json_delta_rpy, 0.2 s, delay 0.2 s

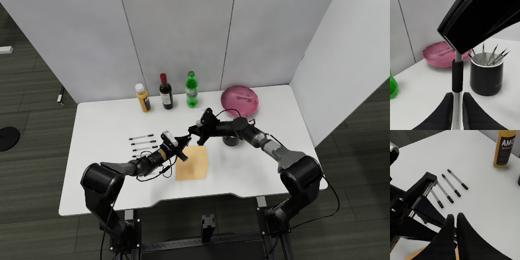R 334 7 233, 32 81 -50, 89 -44 -14, 2. L 328 27 170, 59 -77 -23, -81 -59 -10, 8. Camera -133 16 1063, 49 -2 -87, -8 -100 -2

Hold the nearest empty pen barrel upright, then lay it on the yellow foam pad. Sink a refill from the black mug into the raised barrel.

{"right": {"position": {"x": -1.0, "y": -5.9, "z": 5.9}, "rotation": {"roll": -0.3, "pitch": 0.2, "yaw": -0.3}, "grip": 0.17}, "left": {"position": {"x": -0.1, "y": -0.4, "z": 1.1}, "rotation": {"roll": 0.3, "pitch": -0.2, "yaw": -0.1}, "grip": 0.00}}
